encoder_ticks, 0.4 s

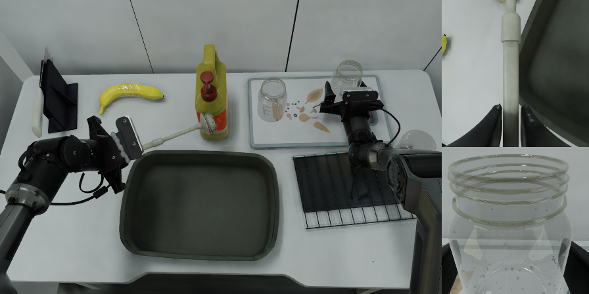R joints 5 140 -73 0 -53 -1, 595 -267 61, 99 6 -15, 6 -100 1, 77. L joints -3 80 -54 -14 42 74, 334 247 175, 44 -18 -88, -85 -39 -35, 15. Camera -5 0 869, 46 6 -89, 3 -100 -5
2102,3642,1212,2049,1444,2031,77,2009,2963,1429,1887,2520,2887,15

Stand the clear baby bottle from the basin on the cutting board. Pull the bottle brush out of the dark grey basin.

2105,3649,1209,2062,1437,2018,100,2009,2963,1429,1887,2520,2887,0
